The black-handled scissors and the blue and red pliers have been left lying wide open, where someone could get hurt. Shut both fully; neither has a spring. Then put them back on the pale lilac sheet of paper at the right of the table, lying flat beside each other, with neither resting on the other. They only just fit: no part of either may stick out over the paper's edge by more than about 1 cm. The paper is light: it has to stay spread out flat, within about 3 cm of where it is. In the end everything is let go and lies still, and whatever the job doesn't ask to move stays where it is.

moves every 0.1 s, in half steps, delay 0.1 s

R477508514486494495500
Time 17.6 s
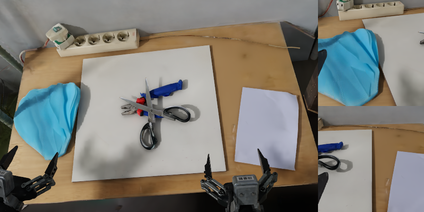C562 R511681317492529595599496510102e529656158 L402682323520525595598498480102e369657163

R454516528473486488500
R441502539473482486500
R441502539471484486500
R441504541471484486500
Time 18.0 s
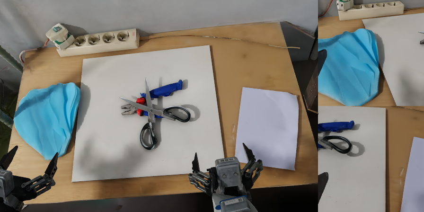C562 R501686322486551585597491521102e539659174 L402682323520525595598498480102e369657163

R439502543473484486500e747410738
R449522534464480477500e734360783
R451534532458478473500e661346792
R465532537457480469500e596342779
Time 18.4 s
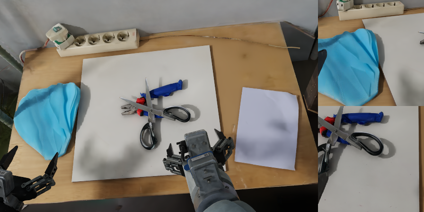C562 R486687329478566572594493534102e564649211 L402682323520525595598498480102e369657163

R470528545459482469500e542340757
R468526549461482471500e502336739
R468522555461482471500e470328719
R488510545478490480500e470368645
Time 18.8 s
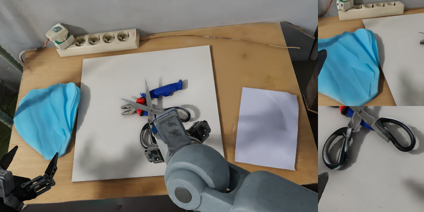C562 R475694334480585549587493548102e569626249 L402682323520525595598498480102e369657163

R496508547484492481500e461392608
R485520531479490486500
R477516532481490490500
R496508526491496493500
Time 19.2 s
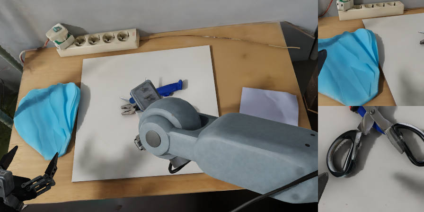C562 R470696340485592536583492555102e561607271 L402682323520525595598498480102e369657163

R503514516493496493500
R500522506490496495500e469448533
R499518510492496495500e467448533
R505512516494496495500
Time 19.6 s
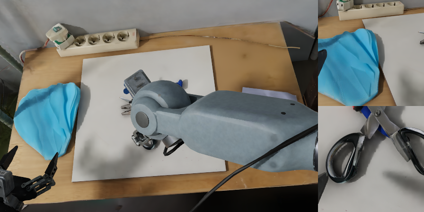C562 R470700342487595530581493558102e555598278 L402682323520525595598498480102e369657163

R503512510494496495500
R503514510494498497500
R499514508494498497500
R503512508494498497500e468460521
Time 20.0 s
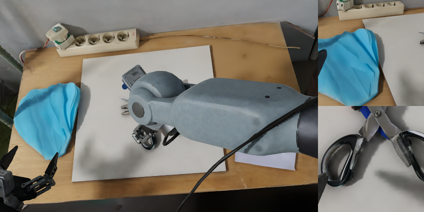C562 R469702343488596525580494560102e550593282 L402682323520525595598498480102e369657163

R502504506e477468514
R507498507
hold
hold
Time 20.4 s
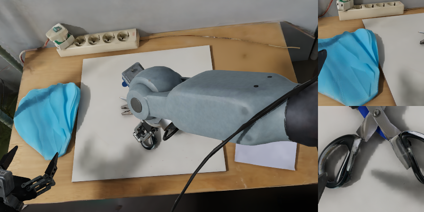C562 R470703344489597523579494561102e547589284 L402682323520525595598498480102e369657163

hold
R498506504
R497510506
R496510504e475472512
R498510502e471464514
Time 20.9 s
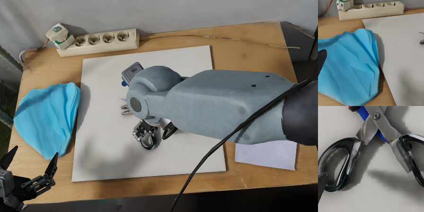C562 R469705344488597523579495561102e545588285 L402682323520525595598498480102e369657163

R503510508
R504510506
R500510502e473474510
R500512502e465466513
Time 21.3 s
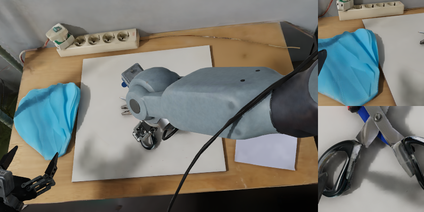C562 R468707345488597523579495561102e541584287 L402682323520525595598498480102e369657163

R504508506
R506510505
R500512504e473482510
R500512502e469476511
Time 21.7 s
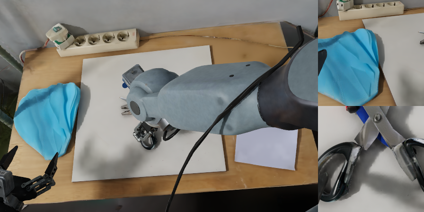C562 R468709345489597523579495561102e537580289 L402682323520525595598498480102e369657163

R504508506
R504510506
R500510502
R500510500e480490506
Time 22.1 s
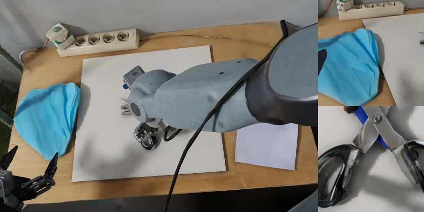C562 R469710346489597523579494561102e533578290 L402682323520525595598498480102e369657163

R500508500e478486506
R502506502
R502508502
R500508500
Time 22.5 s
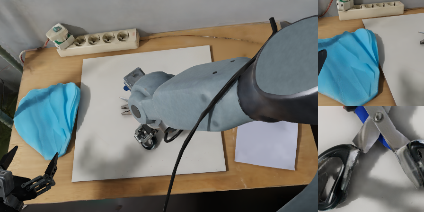C562 R469712347489597523579494561102e531577291 L402682323520525595598498480102e369657163

R500510498
R500510498
R500510498e488498503
R500500500
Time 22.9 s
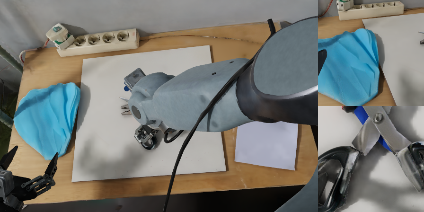C562 R468713347489596524579494561102e530577291 L402682323520525595598498480102e369657163

R500500500500500500500
hold
hold
R502498496500500500493
